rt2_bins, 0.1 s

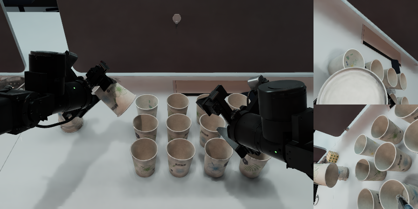R 360 -103 210, 78 44 -44, -11 -60 -79, 85. L 473 135 195, 77 -46 -44, 5 -65 76, 56. Camera -34 11 583, 76 0 -65, 0 -100 0

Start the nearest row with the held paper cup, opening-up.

0 129 138 128 148 139 118 3 120 112 126 106 141 139 122
